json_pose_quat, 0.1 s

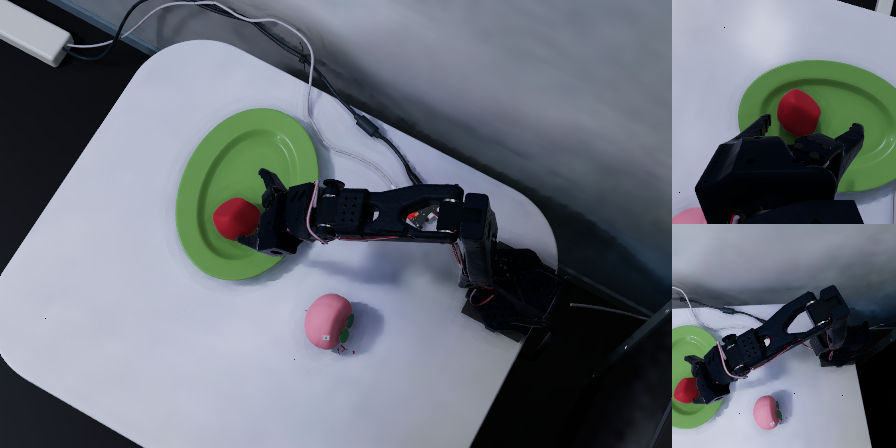R 290 96 69, 62 21 -76, 33 -94 2, 74. Camera -6 416 1382, 15 -27 -95, -88 -48 0
{"arm": {"position": [0.290, 0.096, 0.069], "rotation": [0.051, -0.924, -0.162, -0.343], "gripper": 0.074}}

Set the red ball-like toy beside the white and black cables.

{"arm": {"position": [0.299, 0.097, 0.051], "rotation": [0.050, -0.925, -0.161, -0.339], "gripper": 0.075}}
